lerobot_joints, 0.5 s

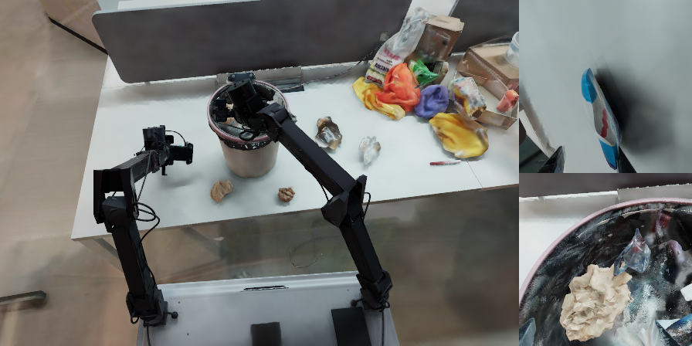R joints 40 125 139 -48 18 28, 496 48 292, 78 28 -57, 18 -96 -23, 72. L joints -1 120 79 0 -3 98, 554 315 50, 72 5 -69, -69 12 -71, 31. Camera -158 13 957, 54 -2 -84, -7 -100 -1
{"right_j1.pos": 39.6, "right_j2.pos": 125.5, "right_j3.pos": 139.2, "right_j4.pos": -47.6, "right_j5.pos": 17.6, "right_j6.pos": 27.7, "right_grip.pos": 82, "left_j1.pos": -1.2, "left_j2.pos": 120.4, "left_j3.pos": 78.6, "left_j4.pos": 0.1, "left_j5.pos": -3.4, "left_j6.pos": 97.8, "left_grip.pos": 36}

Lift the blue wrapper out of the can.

{"right_j1.pos": 38.4, "right_j2.pos": 119.5, "right_j3.pos": 140.6, "right_j4.pos": -62.2, "right_j5.pos": 20.3, "right_j6.pos": 12.3, "right_grip.pos": 50, "left_j1.pos": -1.0, "left_j2.pos": 107.9, "left_j3.pos": 71.9, "left_j4.pos": -4.0, "left_j5.pos": -0.4, "left_j6.pos": 85.0, "left_grip.pos": 47}
